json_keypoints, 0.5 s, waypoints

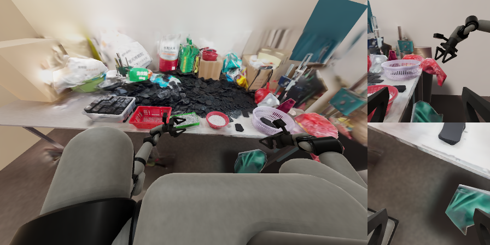R 420 -435 170, 59 22 -78, 35 -94 0, 89. L 490 58 219, -1 -96 28, -100 1 -1, 78. Base. Camera 64 58 677, 70 0 -72, 0 -100 0
{"right": {"points": [349.1, -461.1, 263.4, 400.5, -383.3, 170.0, 438.9, -485.8, 169.9]}, "left": {"points": [491.4, 172.8, 185.1, 441.3, 58.0, 218.2, 539.2, 57.2, 218.8]}, "base": [0.0, 0.0, 0.000]}

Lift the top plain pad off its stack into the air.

{"right": {"points": [349.1, -460.9, 263.4, 400.6, -383.4, 170.0, 438.8, -485.9, 170.0]}, "left": {"points": [491.4, 172.7, 184.9, 441.5, 57.9, 218.1, 538.8, 56.9, 218.5]}, "base": [24.1, 1.7, 0.000]}
